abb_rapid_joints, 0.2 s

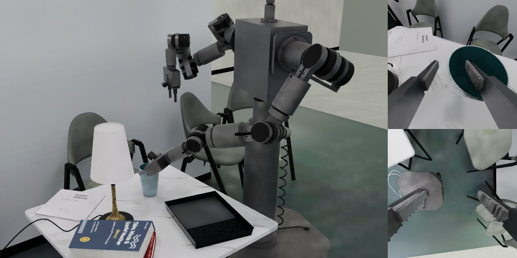R joints 144 -53 42 116 72 -117 -116, 292 -436 270, -3 1 -100, 1 -100 -1, 78. L joints -118 -98 145 -51 -33 19 11, 568 65 126, 50 -66 -57, -76 -64 8, 41. Camera 941 1681 905, -32 -88 -34, -94 34 0
T_ROB_R: MoveAbsJ [143.8,-52.7,41.6,116.0,72.2,-116.6,-116.3], vmax, fine, tool0;
T_ROB_R: g_MoveTo 77.6;
T_ROB_L: MoveAbsJ [-117.7,-97.6,144.6,-50.9,-32.7,19.5,10.8], vmax, fine, tool0;
T_ROB_L: g_MoveTo 40.9;

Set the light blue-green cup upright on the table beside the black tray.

T_ROB_L: MoveAbsJ [-111.6,-90.5,142.6,-71.3,-22.3,30.0,1.6], vmax, fine, tool0;
T_ROB_L: g_MoveTo 39.7;
